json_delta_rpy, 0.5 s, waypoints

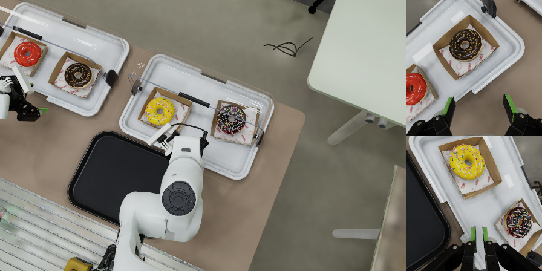R 511 -295 100, 47 16 -87, 82 -44 36, 15. L 471 215 88, 44 -19 -88, -57 -81 -11, 88. Camera 348 -407 1064, 21 9 -97, 39 -92 0

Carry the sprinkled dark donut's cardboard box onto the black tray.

{"right": {"position": {"x": 51.3, "y": -120.9, "z": -25.3}, "rotation": {"roll": -18.2, "pitch": 1.0, "yaw": 28.8}}}
